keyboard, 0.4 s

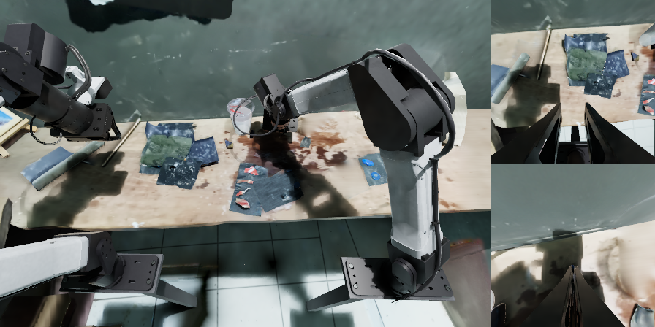R 98 544 548, 12 79 60, 99 -4 -15, 5. L -320 367 349, 2 91 40, 100 -1 -3, 34. Camera 559, -3 81 58, 100 3 0

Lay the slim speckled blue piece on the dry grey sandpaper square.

R> d1 f1 x3
